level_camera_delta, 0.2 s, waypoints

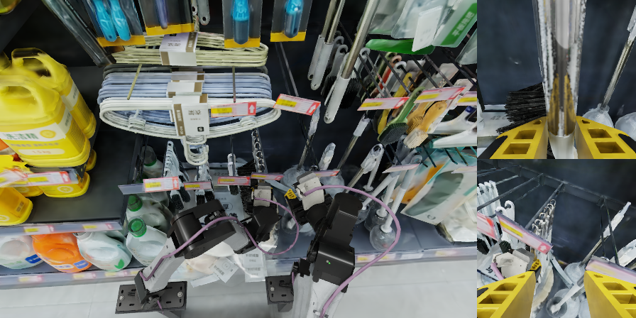R 166 660 363, -26 36 90, 90 -24 36, 43. L 86 873 485, 8 11 99, 99 -8 -7, 21. Camera 1245, 0 82 57, 100 0 0

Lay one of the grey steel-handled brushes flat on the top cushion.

R500500500500500500501 L501497476491496497479
